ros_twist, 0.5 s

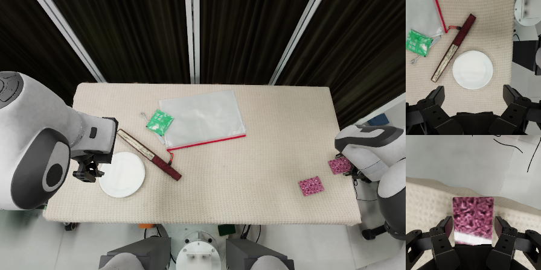R 402 -583 13, 0 0 -100, -97 -26 0, 62. L 337 249 317, 3 1 -100, -100 2 -3, 85. Camera 187 -7 874, 36 -1 -93, 2 -100 1

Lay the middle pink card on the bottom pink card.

right_twist: {linear: {x: -0.003, y: 0.000, z: 0.014}, angular: {x: 0.00, y: 0.00, z: 0.01}}
right_gripper: {position: 0.051}
left_twist: {linear: {x: 0.000, y: 0.000, z: 0.000}, angular: {x: 0.00, y: 0.00, z: 0.00}}
left_gripper: {position: 0.085}
